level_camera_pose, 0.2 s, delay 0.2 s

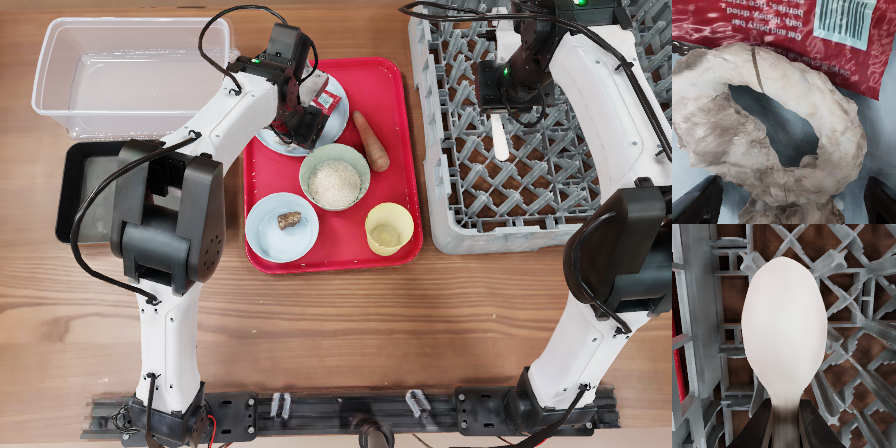R 247 638 396, 0 98 22, 100 -1 3, 12. L -68 759 419, 12 96 25, 90 0 -44, 69. Camera 783, 0 95 30, 100 0 0
R562660349500598522600499503012 L483690355512596525590500456069

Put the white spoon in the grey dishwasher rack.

R562656348500597526600500504000 L482692354512597523589500455070
